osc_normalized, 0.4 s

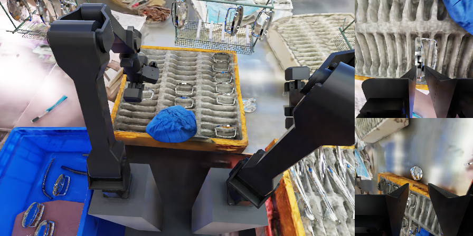R 301 -342 232, 57 -6 -82, -82 -8 -57, 33. L 382 173 163, 17 0 -99, -98 1 -17, 11. Camera -118 -1 737, 54 3 -84, 6 -100 1

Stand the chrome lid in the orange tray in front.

[0.000, 0.000, 0.000, 0.000, 0.000, 0.000, 0.25, 0.012, 0.001, -0.087, 0.000, 0.000, 0.000, 0.91]
